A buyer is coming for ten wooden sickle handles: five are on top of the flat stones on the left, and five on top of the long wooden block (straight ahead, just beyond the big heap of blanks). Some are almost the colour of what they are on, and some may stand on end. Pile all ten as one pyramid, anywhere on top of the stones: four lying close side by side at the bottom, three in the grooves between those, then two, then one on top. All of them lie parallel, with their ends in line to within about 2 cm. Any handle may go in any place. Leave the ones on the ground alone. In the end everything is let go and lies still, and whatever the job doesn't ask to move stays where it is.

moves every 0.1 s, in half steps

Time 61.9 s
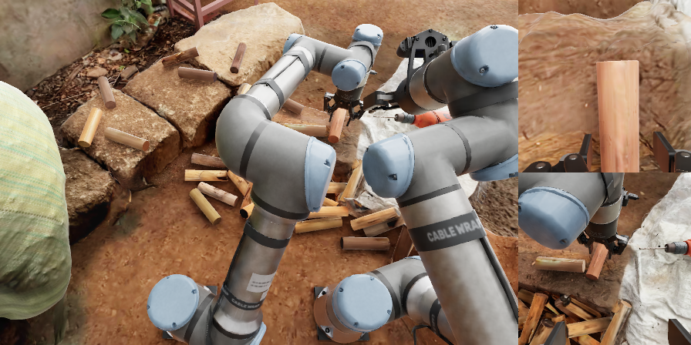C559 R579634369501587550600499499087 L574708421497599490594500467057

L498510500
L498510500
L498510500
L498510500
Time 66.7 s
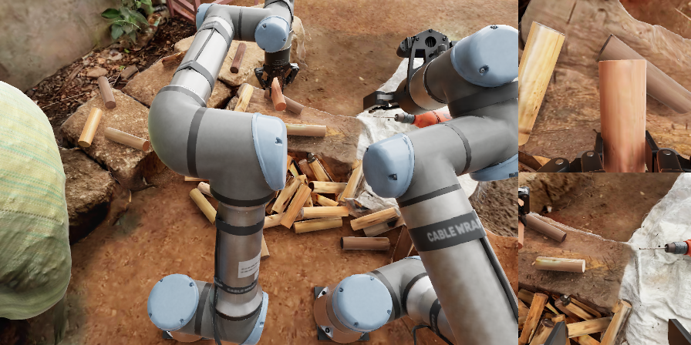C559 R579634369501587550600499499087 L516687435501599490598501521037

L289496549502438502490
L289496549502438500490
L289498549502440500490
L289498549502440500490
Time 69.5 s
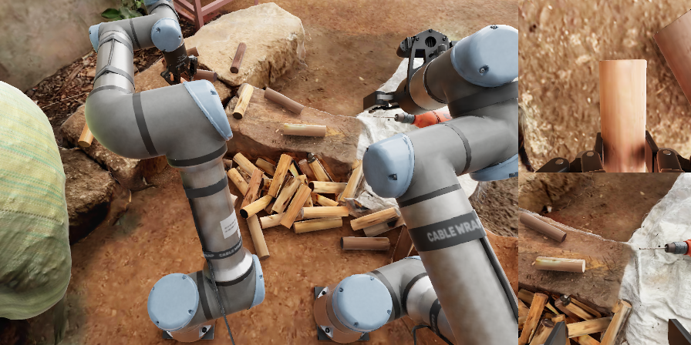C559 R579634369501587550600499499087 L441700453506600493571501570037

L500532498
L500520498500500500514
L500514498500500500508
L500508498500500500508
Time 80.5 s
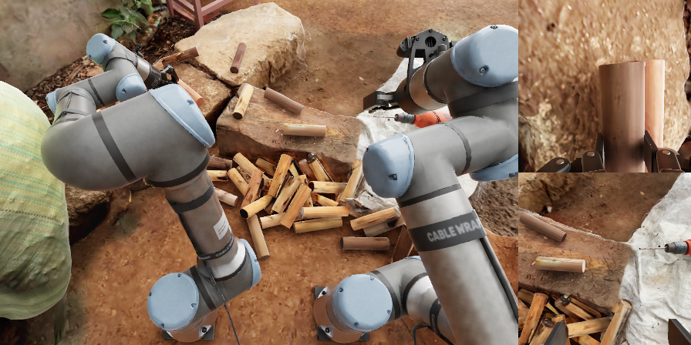C559 R579634369501587550600499499087 L434699446537586535561449561036

L504512499498500500510
L504510499498500500510
L502508500500500500510
L502506500
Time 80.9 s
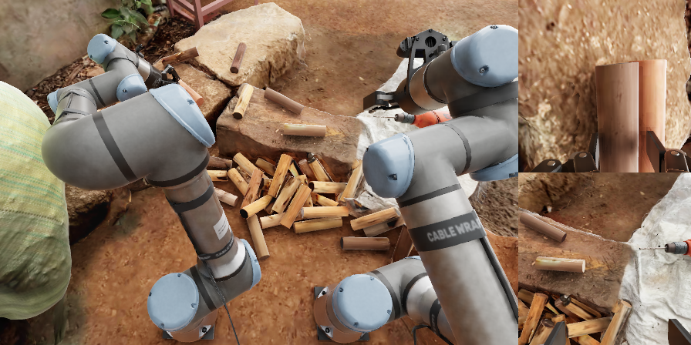C559 R579634369501587550600499499087 L434700446537586534561449561046

L502506500
L502506498
L502506498
L502506498
L502506498
L502506498
L502504500
L502504500
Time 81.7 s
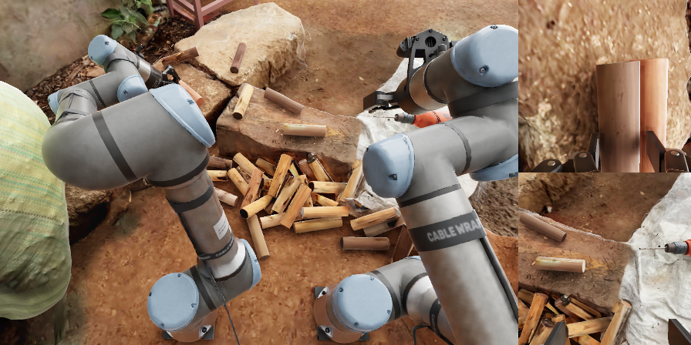C559 R579634369501587550600499499087 L434700446537586535561449561046

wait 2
L493486495
L486470488
L489446475498498500500
L494424467
L540434463489484509500
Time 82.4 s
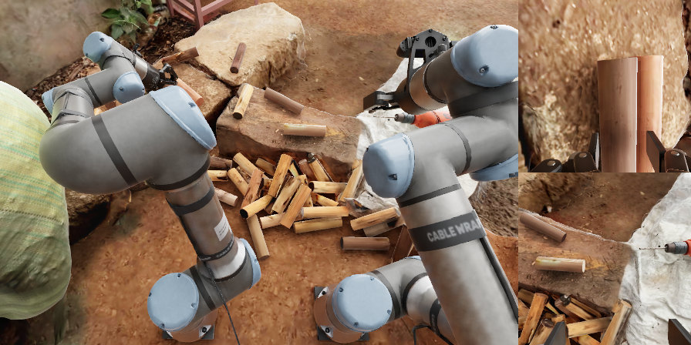C559 R579634369501587550600499499087 L433695444537586534561450561046

L581452459482472516500
L629472455471452528510
L661486453464438535510
L679492451459428542511
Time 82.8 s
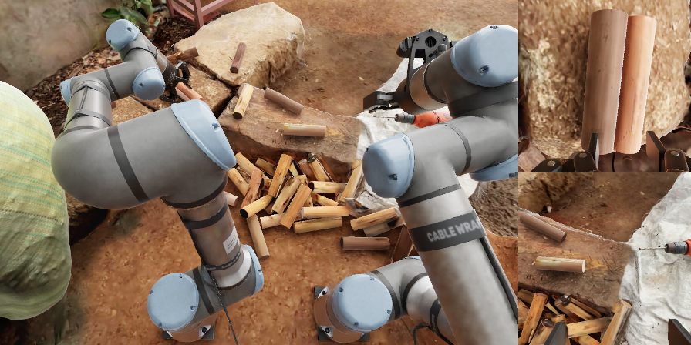C559 R579634369501587550600499499087 L447692439523593529553463576049

L689492449455422544511
L695492449456420546505
L697490448456420548500
L703492450465434541500
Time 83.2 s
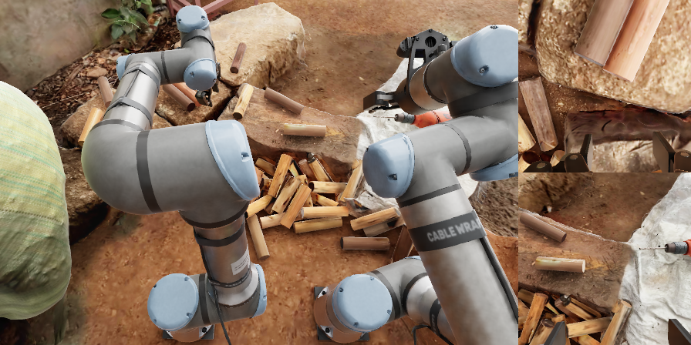C559 R579634369501587550600499499087 L470691432499599513529488595057

L707494449472450532500
L709494449483468522500
L711496449490482513500
L713498448495490507500
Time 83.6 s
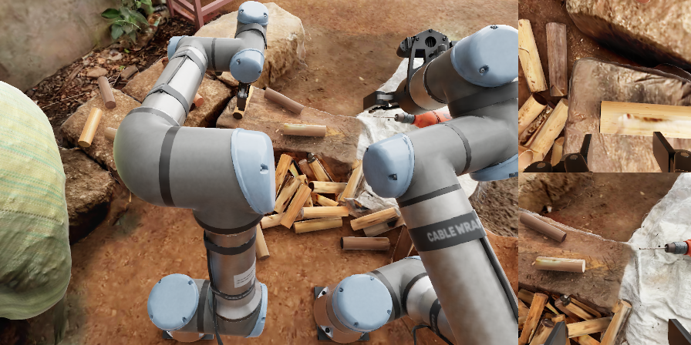C559 R579634369501587550600499499087 L495691426487599502514500599057

L713498448499496504500
L715498448
L715498448
L709500451
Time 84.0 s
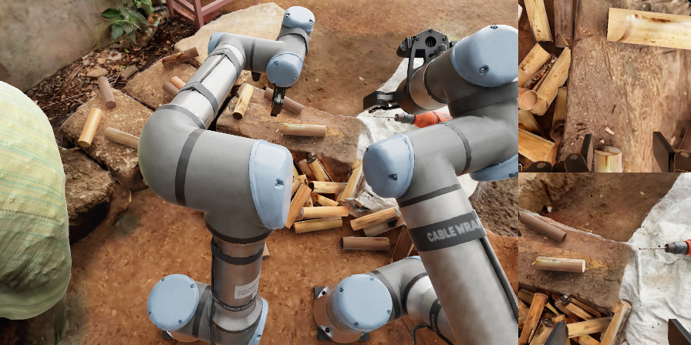C559 R579634369501587550600499499087 L521691420486599502513500599057

L702504452
L664516461
L627528468
L582526479
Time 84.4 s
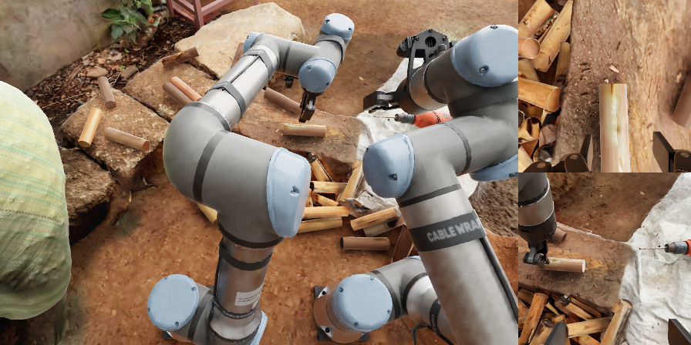C559 R579634369501587550600499499087 L542692415485599502513500599057

L549520488
L526510495
L514504498
L508500499
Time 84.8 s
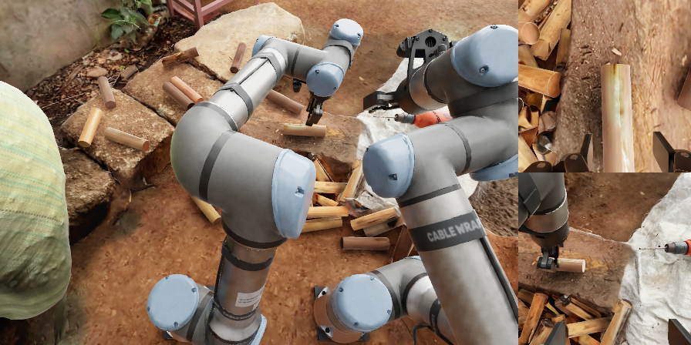C559 R579634369501587550600499499087 L546694414485599502513500599057

hold
hold
hold
hold
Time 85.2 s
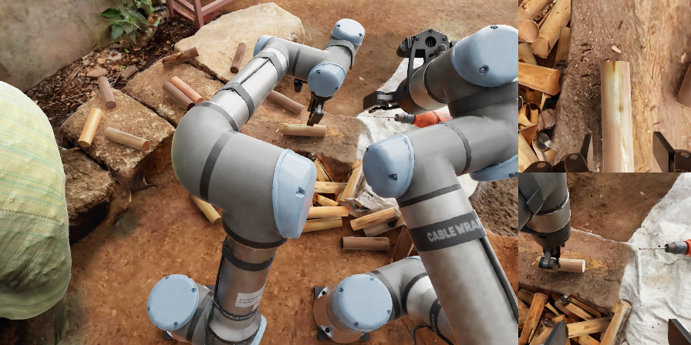C559 R579634369501587550600499499087 L547694414485599502513500599057

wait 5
L494516501
L492532499
L490552499
L488566500
L488570500
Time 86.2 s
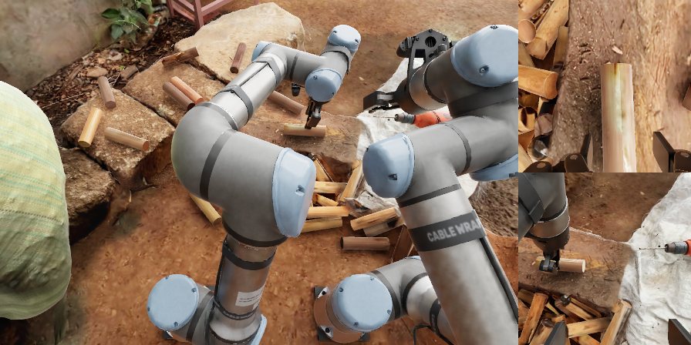C559 R579634369501587550600499499087 L545699414485599502513500599057

L488568500
L490560499
L492550499
L496540501
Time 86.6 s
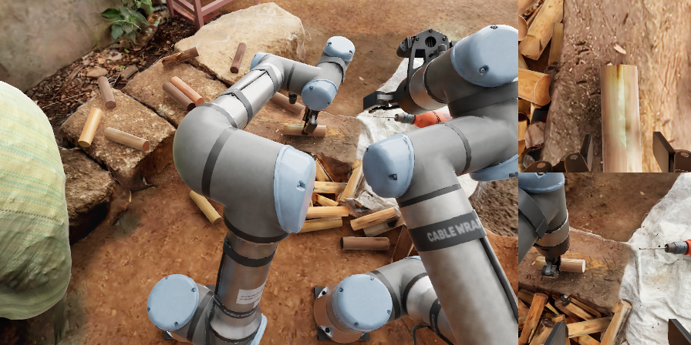C559 R579634369501587550600499499087 L544706414485599502513500599057

L496530501
L498522500
L498514500
L500510500500498500460
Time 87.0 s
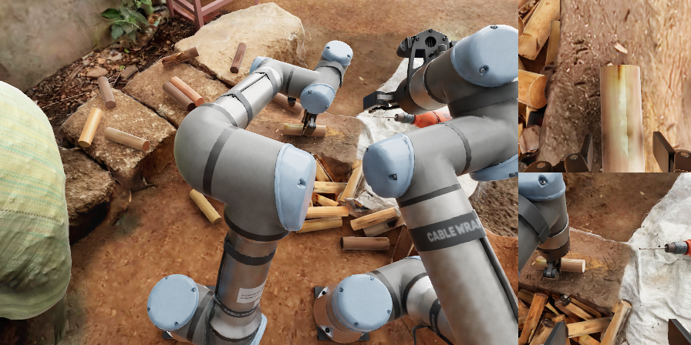C559 R579634369501587550600499499087 L544709414485599502513500599057

L500506500500498500460
L500504500500498500460
L500504500
L500504500500500500460
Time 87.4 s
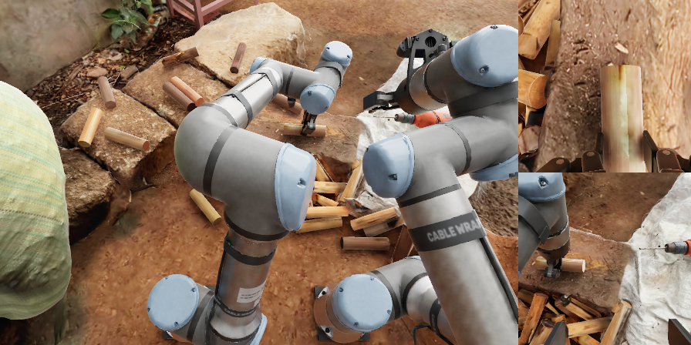C559 R579634369501587550600499499087 L543709414485599502512500599036

L502504500500500500464
L502504500500500500464
L502502500500500500464
L500484500
L500466500
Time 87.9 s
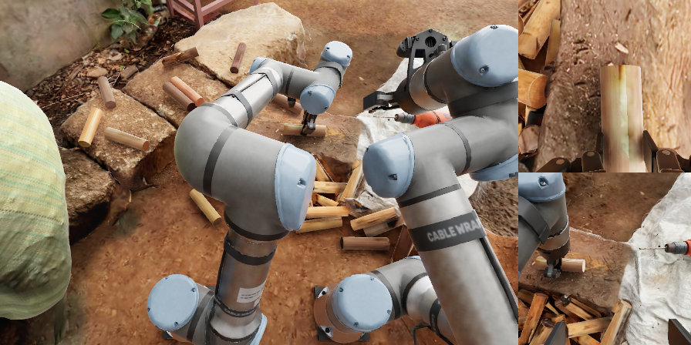C559 R579634369501587550600499499087 L543709414485599502512500599036

L475436513498502500490
L451408526498504500490
L410396550490514503490
L375396566485522508490
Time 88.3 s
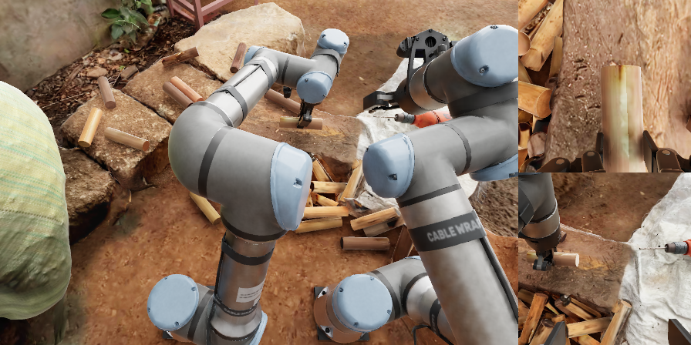C559 R579634369501587550600499499087 L538701417485599500514502599036

L349402578477532513490
L334408586472540516490
L324416589468546518490
L318422592464550521490
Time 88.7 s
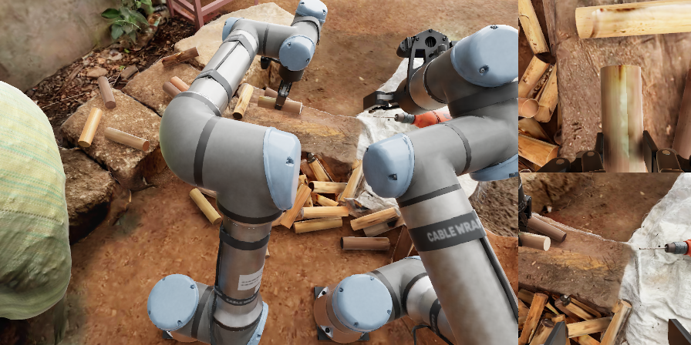C559 R579634369501587550600499499087 L519690427478597492528514595036

L315436594464552521490
L311448595462552521490
L309470597462552521490
L307488597462552521490
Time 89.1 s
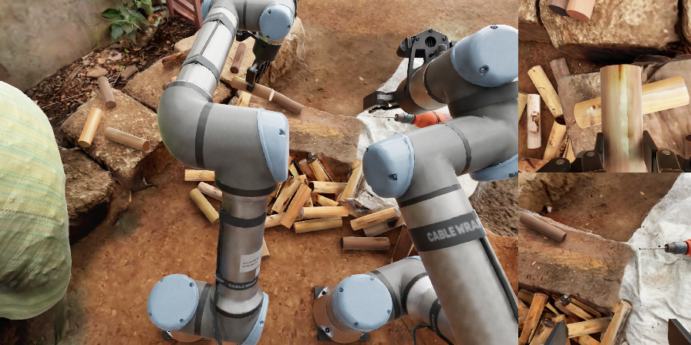C559 R579634369501587550600499499087 L496683439467593484546531584036

L305502600462552521490
L305512600464552521490
L311518597468544518490
L319522594474536515490
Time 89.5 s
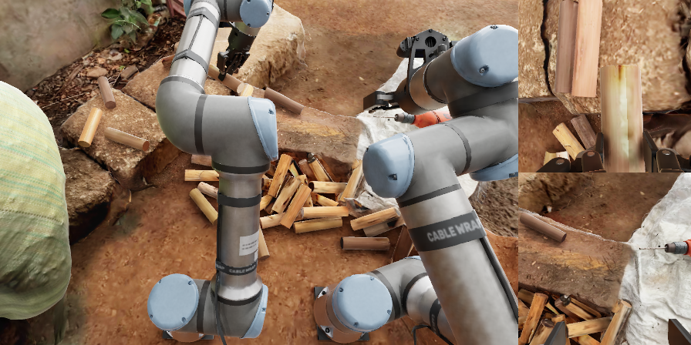C559 R579634369501587550600499499087 L473684451455587479558546567036

L349526578481524510490
L379530562489516507490
L419524541494508503490
L451516524
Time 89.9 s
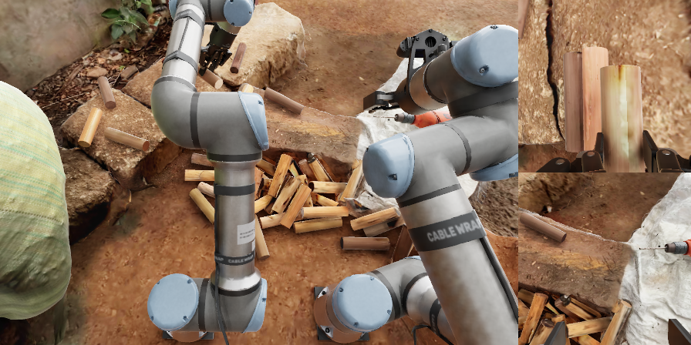C559 R579634369501587550600499499087 L458688459451584477561552559036

L474508513
L487504508
L495500505
hold
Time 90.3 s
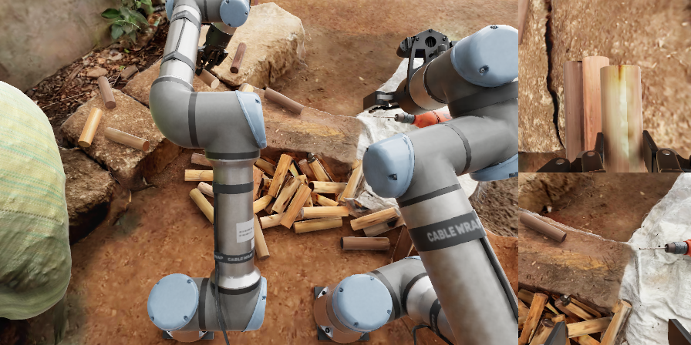C559 R579634369501587550600499499087 L455689460451584477562552559036

hold
hold
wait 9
L486510502
L474520501
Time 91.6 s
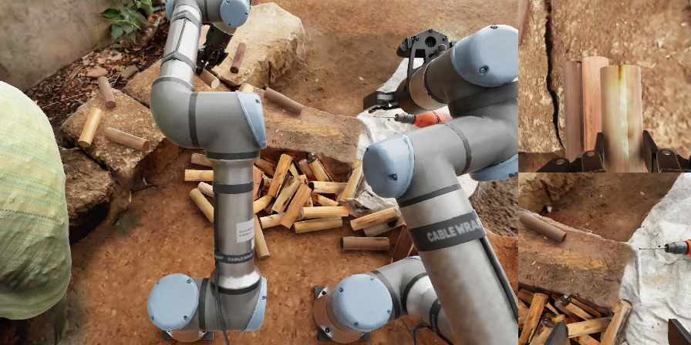C559 R579634369501587550600499499087 L455689460451584477562552559036

L464534503500502502490
L456544502
L460548499
L463552497
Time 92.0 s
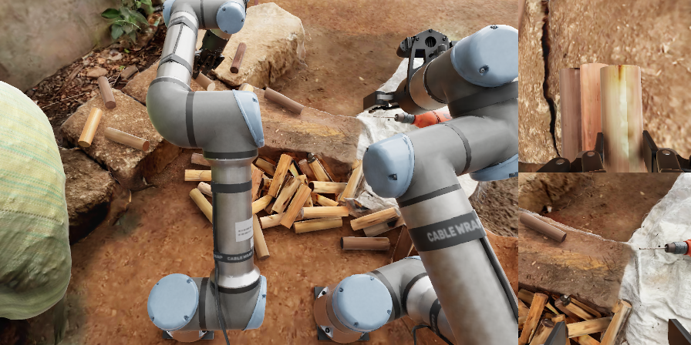C559 R579634369501587550600499499087 L451694461450584478562553558036

L471546496
L479542495
L485532496
L489524495
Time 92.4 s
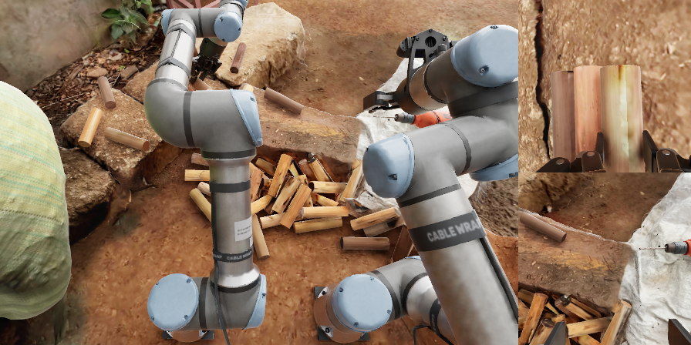C559 R579634369501587550600499499087 L448699460450584478562553558036

L492516497502500500514
L494510499502500500510
L496506499502500500510
L496502501500500500510
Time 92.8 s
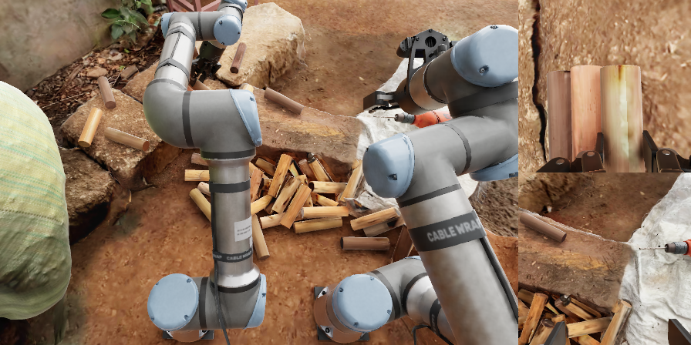C559 R579634369501587550600499499087 L448701460450584478562552559042

L498500500500500500510
hold
hold
hold
L505486505
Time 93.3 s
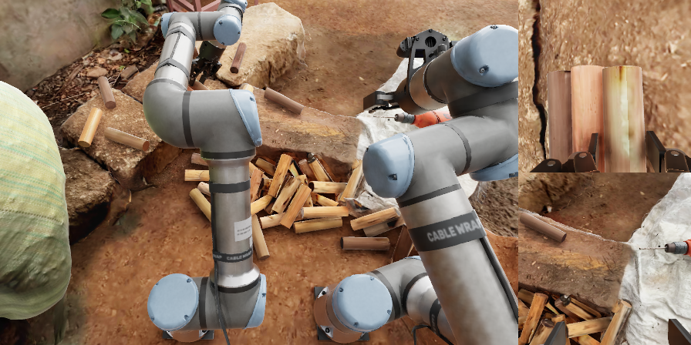C559 R579634369501587550600499499087 L448700460450584478562552559046

L511470511
L499446508
L488426504
L443420481493506491500
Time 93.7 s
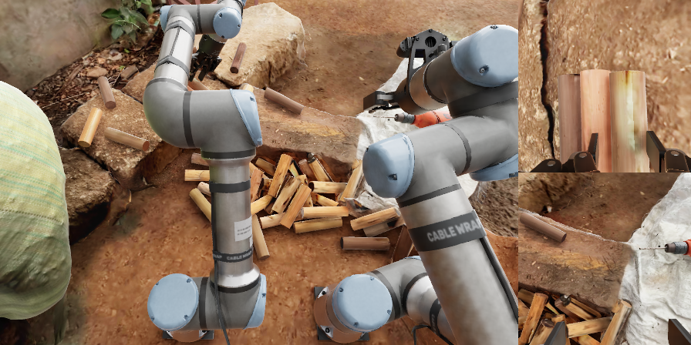C559 R579634369501587550600499499087 L448695461450584478562552558046

L400418460486512484500
L361426441476520471506
L337436428467528462506
L324456418460532455510
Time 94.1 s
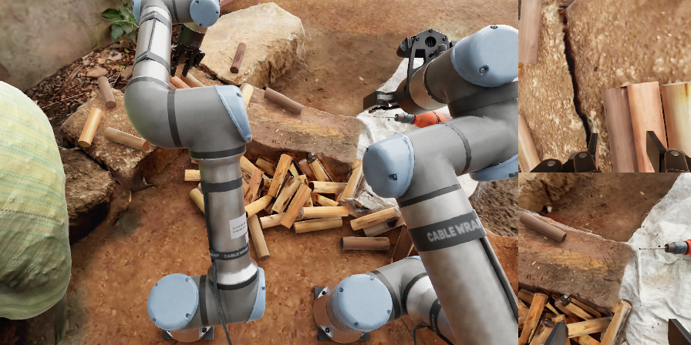C559 R579634369501587550600499499087 L433686455457586474571551549048

L317468413457536449510
L313480411457536447508
L311486409457538445505
L311496409457538445500
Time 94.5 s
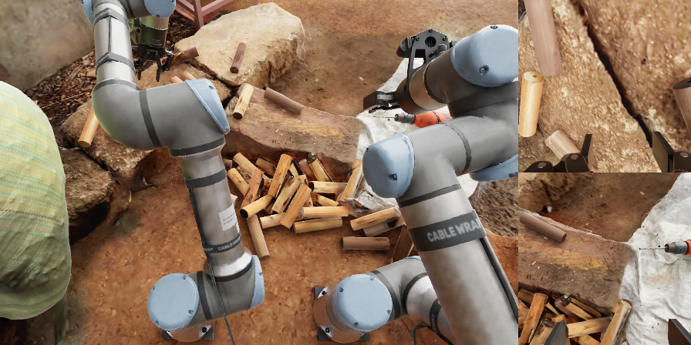C559 R579634369501587550600499499087 L410683444470588463587541528056

L309506410455538445500
L309518410455536445500
L311526409455536447500
L317534411462530454500
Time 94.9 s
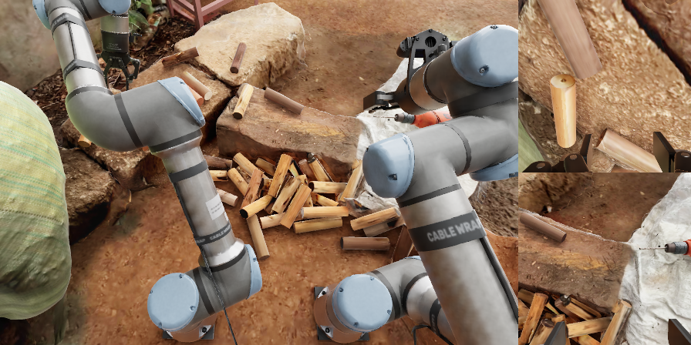C559 R579634369501587550600499499087 L387684434483585450597524508057

L326542414469524464500
L359546423481516474500
L391550433488510483500
L429540453493506491500
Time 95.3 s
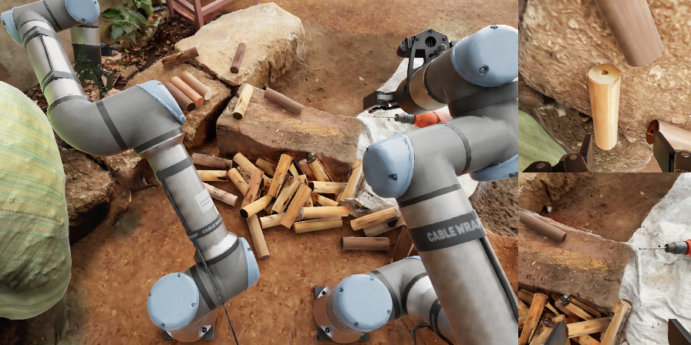C559 R579634369501587550600499499087 L370689424489581443599512498057

L460530469495504495500
L480514482
L491506491
L495502495
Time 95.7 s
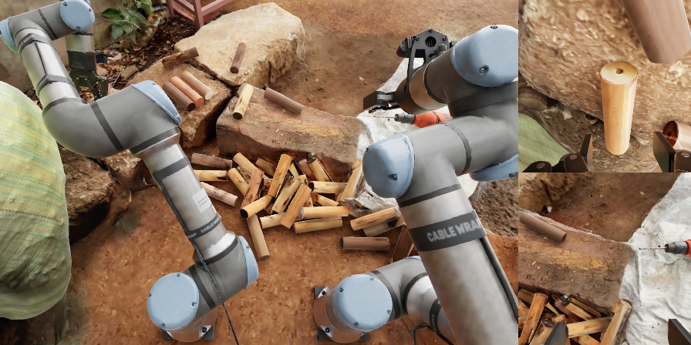C559 R579634369501587550600499499087 L366692422490581442599510496057

L498500496
L498500498
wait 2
L497514490
L496528482
L494542472
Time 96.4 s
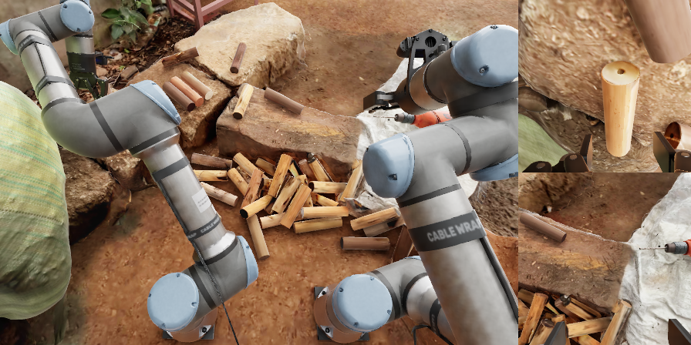C559 R579634369501587550600499499087 L366693421490581442599510496057

L495554464500498500500
L495556462
L495554460
L494546467
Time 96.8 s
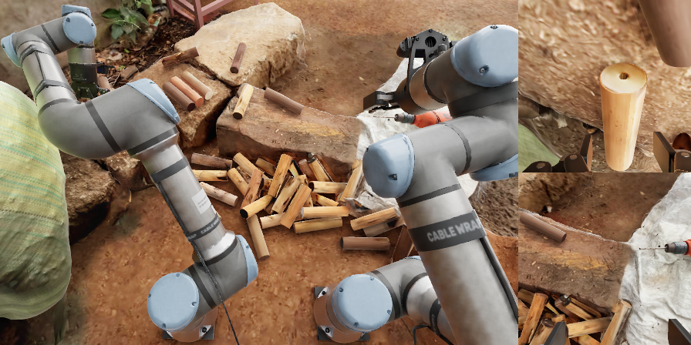C559 R579634369501587550600499499087 L365700416490581442599510497057

L494538471
L495530476
L498522482
L498514488
